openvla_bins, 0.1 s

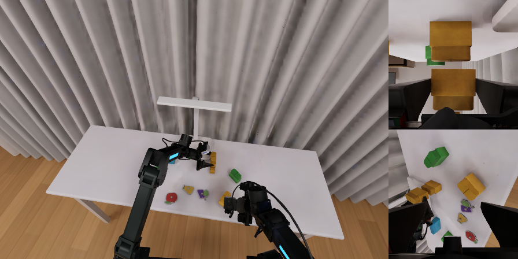R 202 296 822, -16 4 99, -9 99 -6, 80. L 98 167 1036, 93 30 22, 10 -76 64, 61. Camera 983, 1 -65 -76

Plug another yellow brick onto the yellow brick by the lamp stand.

128 128 128 128 128 128 243 128 128 128 128 127 129 62
